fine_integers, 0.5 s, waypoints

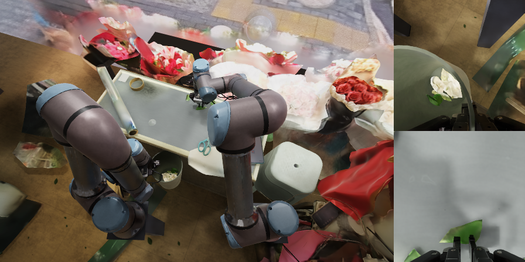R 623 -13 14, 0 0 -100, 20 98 0, 13. L 261 251 -76, 0 -7 -100, -18 98 -7, 5. Camera -81 -23 1033, 46 3 -89, 2 -100 -2
62262,-1260,1445,3082,31255,-35,1332,26087,25067,-7607,2851,-31253,1089,541

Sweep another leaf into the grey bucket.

52834,1769,1646,9016,30035,30,1429,26079,25071,-7610,2851,-31243,1102,52
